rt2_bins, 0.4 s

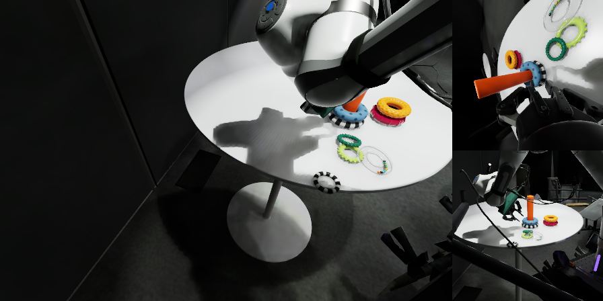R 598 53 74, -2 -72 -70, 2 70 -72, 35. Camera 265 536 423, 62 -29 -73, -42 -91 1

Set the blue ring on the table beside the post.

0 127 118 116 128 128 128 155
